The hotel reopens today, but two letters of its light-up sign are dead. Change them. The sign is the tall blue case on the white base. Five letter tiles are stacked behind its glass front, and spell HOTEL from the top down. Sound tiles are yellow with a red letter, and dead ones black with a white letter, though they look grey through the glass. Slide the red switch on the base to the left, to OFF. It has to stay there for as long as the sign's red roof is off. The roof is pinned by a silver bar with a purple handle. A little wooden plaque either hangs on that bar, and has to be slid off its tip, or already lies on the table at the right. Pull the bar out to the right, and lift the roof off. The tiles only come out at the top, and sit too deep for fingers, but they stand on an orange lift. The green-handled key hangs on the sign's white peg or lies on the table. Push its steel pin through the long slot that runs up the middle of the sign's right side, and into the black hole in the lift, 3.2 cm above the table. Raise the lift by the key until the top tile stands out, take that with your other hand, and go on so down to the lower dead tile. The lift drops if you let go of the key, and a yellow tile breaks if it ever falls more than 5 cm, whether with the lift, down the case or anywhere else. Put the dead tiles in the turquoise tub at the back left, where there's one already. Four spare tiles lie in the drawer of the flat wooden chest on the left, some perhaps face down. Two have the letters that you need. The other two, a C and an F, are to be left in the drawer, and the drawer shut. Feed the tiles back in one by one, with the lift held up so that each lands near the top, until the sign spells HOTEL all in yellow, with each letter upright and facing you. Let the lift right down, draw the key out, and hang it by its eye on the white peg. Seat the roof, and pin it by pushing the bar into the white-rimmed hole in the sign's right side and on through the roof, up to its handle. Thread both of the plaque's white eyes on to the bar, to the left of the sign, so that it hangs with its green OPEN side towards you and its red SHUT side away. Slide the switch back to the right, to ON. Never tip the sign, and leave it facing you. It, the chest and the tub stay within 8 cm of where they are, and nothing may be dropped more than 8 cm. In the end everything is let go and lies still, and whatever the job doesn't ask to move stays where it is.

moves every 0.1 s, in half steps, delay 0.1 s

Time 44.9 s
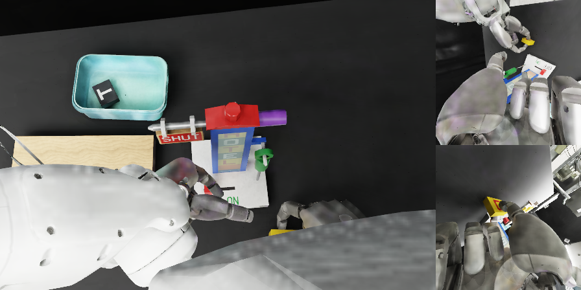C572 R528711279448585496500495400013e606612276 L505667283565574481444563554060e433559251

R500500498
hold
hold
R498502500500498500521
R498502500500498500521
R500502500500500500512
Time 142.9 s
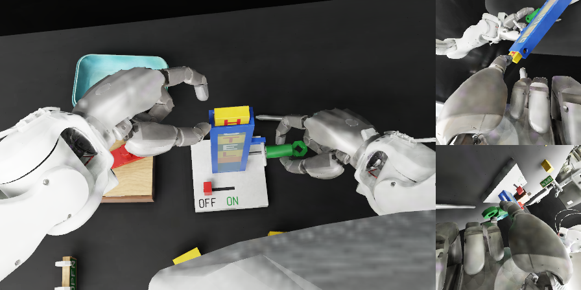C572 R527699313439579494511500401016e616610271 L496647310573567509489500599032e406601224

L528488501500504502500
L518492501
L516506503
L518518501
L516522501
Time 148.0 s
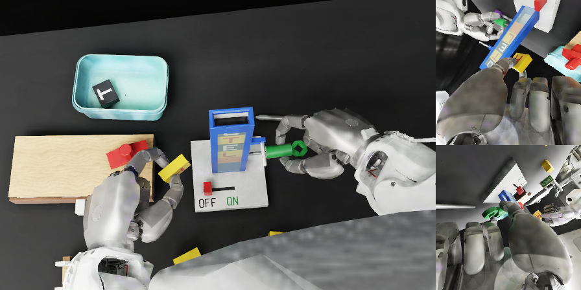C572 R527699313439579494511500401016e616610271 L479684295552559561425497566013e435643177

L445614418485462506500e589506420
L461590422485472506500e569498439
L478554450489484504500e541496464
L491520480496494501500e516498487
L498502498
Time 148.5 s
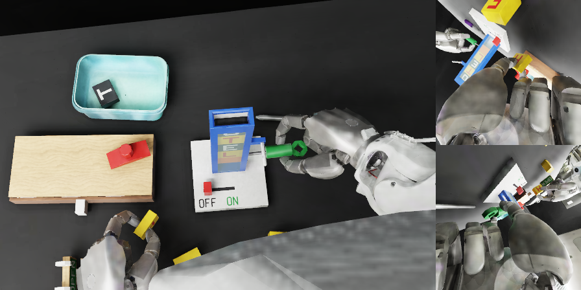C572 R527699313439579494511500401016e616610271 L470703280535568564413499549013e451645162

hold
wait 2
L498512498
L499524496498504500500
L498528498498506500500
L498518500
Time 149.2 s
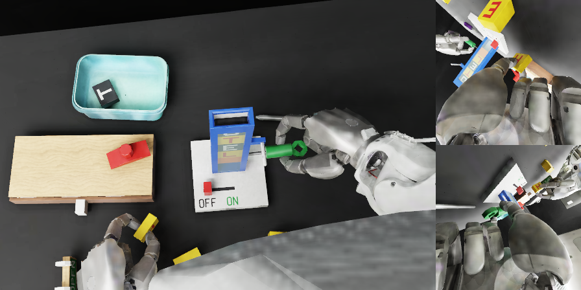C572 R527699313439579494511500401016e616610271 L470707280537569563414500551013e451646163

L498514500
L500520500
L500516500
L500510500
L500506500500500498522
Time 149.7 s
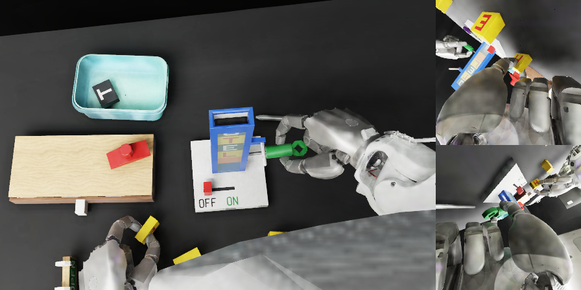C572 R527699313439579494511500401016e616610271 L470711279537569563414499551013e451646164

L500502502500500498522
L500500502500500500512
hold
hold
hold
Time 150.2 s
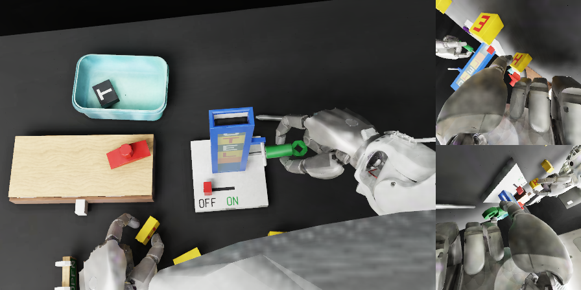C572 R527699313439579494511500401016e616610271 L470711280537568563414500551030e451646164

hold
L495478491
L491458484
L487454480
L489454480
L494474487e504486478
L497494495e512498490
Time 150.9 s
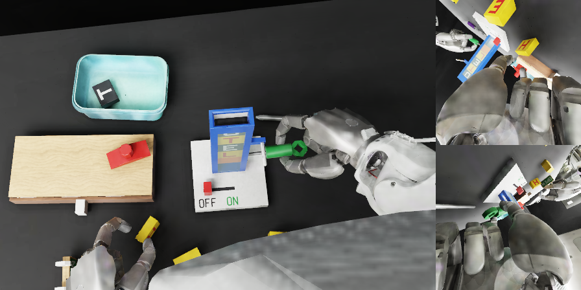C572 R527699313439579494510500401016e617610270 L467700276537568563414500551030e448642159

hold
hold
hold
R500482500
R500464500
R500456500
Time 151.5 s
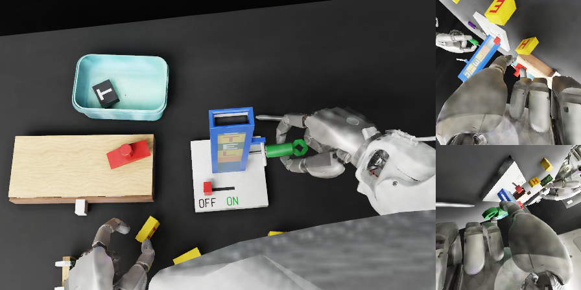C572 R527696313439579494510500401016e618609270 L467700276537568563414500551030e449642158

R500458500
R500476500
R500494500
hold
hold
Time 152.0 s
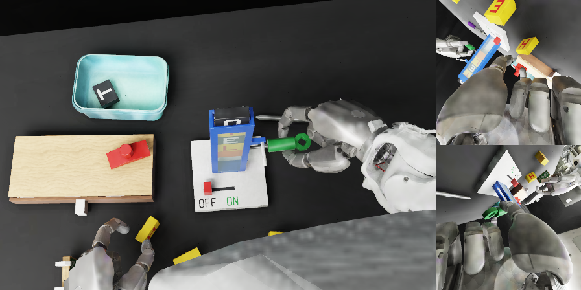C572 R527690313439579494510500401016e620605269 L467700276537568563414500551030e447642159

L521462520500516500505
L540422539500532500505
L541408546500534500500
L541408546500534500500
L539406545502534500500e477512541
L539404545502532502500e486516548
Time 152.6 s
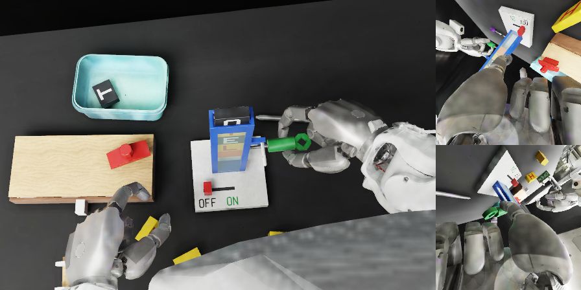C572 R527690313439579494510500401016e620605269 L479678287555568548434500575034e439642167

L541404546502532500500
L541404546502534500500
L543408548502534500500
L544412550500536500500
L542426552502536500500e504516606
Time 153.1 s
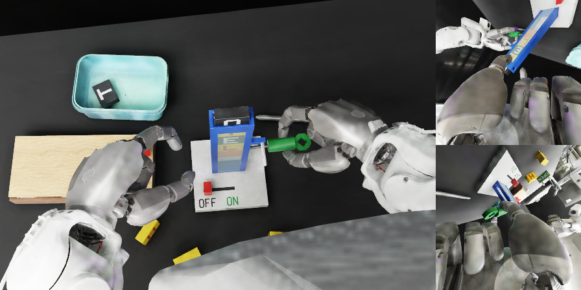C572 R527690313439579494510500401016e620605269 L491654299568568527462501592034e435646186

L542440550502534500500e511510603
L534464536500526500500
L522482526502518500500
L519492519502516500500
L519492519500516500500
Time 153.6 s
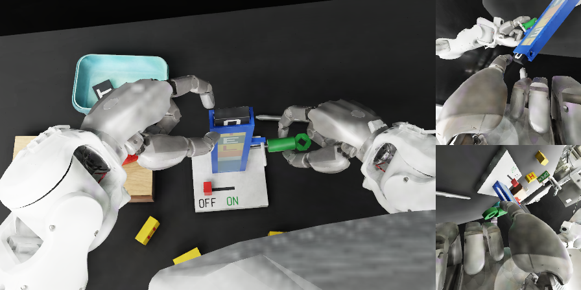C572 R527690313439579494510500401016e620605269 L498646308572569512484500599034e436647205

L512494514500510500500
L512504510500506498500
L517516509500504500500
L513510508
L510512504
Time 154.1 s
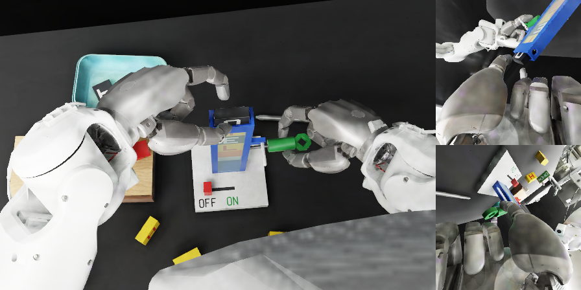C572 R527690313439579494510500401016e620605269 L502647310572569507490500599034e436647211

L510518502
L510520502
L506512501
L502504500500502498474
L500500500500502498474
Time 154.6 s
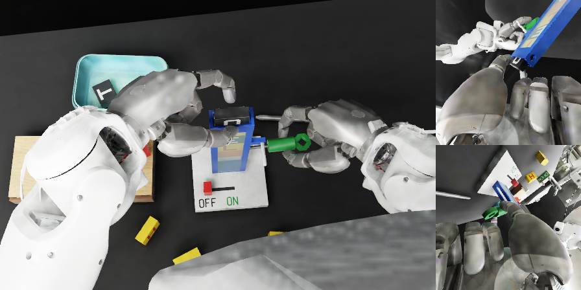C572 R527690313439579494510500401016e620605269 L504651311573568507491500600020e437647211

L498500500500500500491
hold
hold
hold
L500482500
L500464500
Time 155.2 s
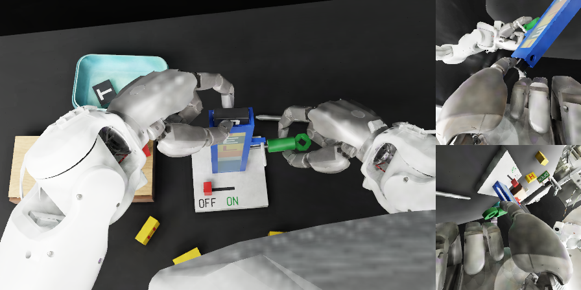C572 R527690313439579494510500401016e620605269 L504648310573568507491500600013e437647212

L500452502
L500448502
L500470500
L500492500
hold
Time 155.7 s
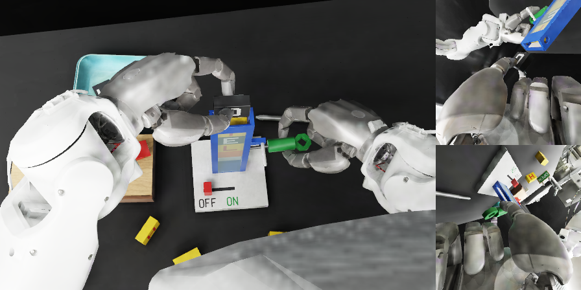C572 R527690313439579494510500401016e620605269 L504641311573568507491500600013e437646215

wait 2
L473512528498492510500e495494515
L422534576491476527500e489480541
L409532582491474529500e486476546
L452510541498488514500e492486523
L491500507
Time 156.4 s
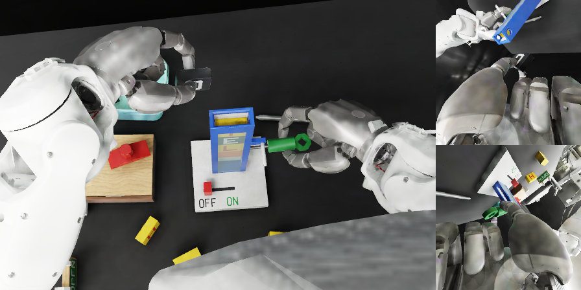C572 R527690313439579494510500401016e620605269 L490646323560579513477502597013e436643221

hold
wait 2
L497510508498498500500e501500504
L489538529495492503500e502496513
L479572551493486507500e504492523
L467598565492482513500e507488532
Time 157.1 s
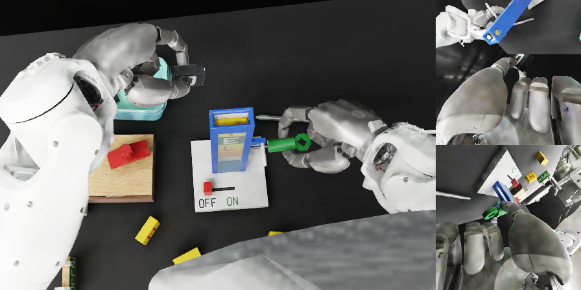C572 R527690313439579494510500401016e620605269 L487655329557581513471505596013e436642224

L452616567491480519500e508486538
L439622561492480523500e508484538
L430614553496482526500e506482536
L430596541498486526500e506482534
L438570528498490522500e506486525
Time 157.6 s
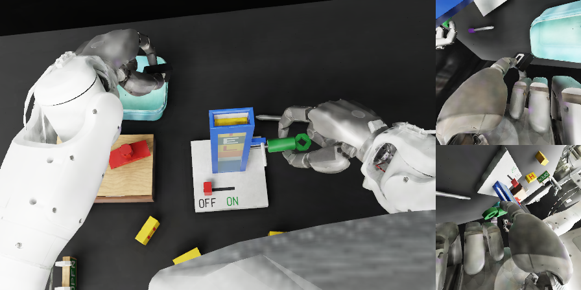C572 R527690313439579494510500401016e620605269 L471685344536592516454502589013e438639232

L461540516500494512500e504492515
L487512506e501496506
hold
hold
hold
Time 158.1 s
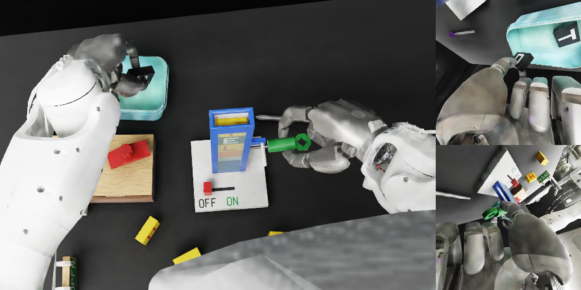C572 R527690313439579494510500401016e620605269 L466690345530594517452500588013e439637235

hold
L500512500498500502500
L500524500
L502528500
L502528500
L502522500
L502520500
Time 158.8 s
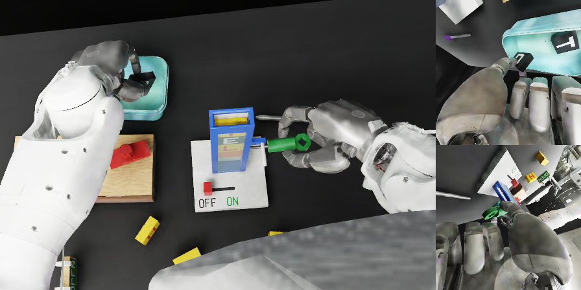C572 R527690313439579494510500401016e620605269 L466697345529594516452500588013e441637236

L502524500
L502528500
L502520500
L502510500
L502508500
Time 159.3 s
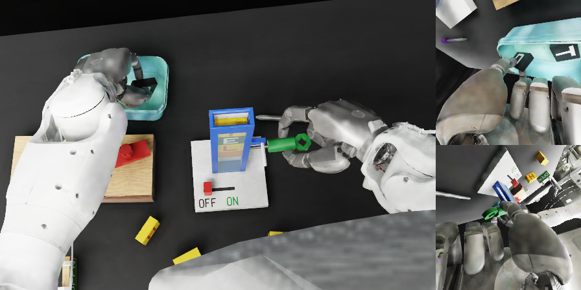C572 R527690313439579494510500401016e620605269 L466702345530594516452500588013e443638237

L502506500500500502522
L500502500500500502522
L500500500500500500511
hold
hold
